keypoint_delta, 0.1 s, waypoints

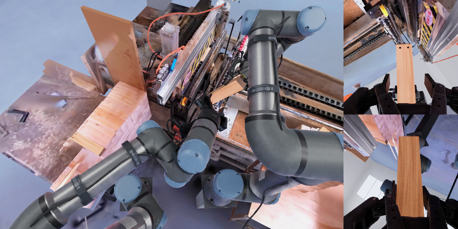R 208 585 438, -73 43 -53, 69 47 -55, 43. L 149 605 385, 35 46 82, -66 -49 56, 64. Camera 1172, -2 87 49, 100 2 0

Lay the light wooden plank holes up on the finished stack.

R499500500528519476473482521 L505513509503502497499495503
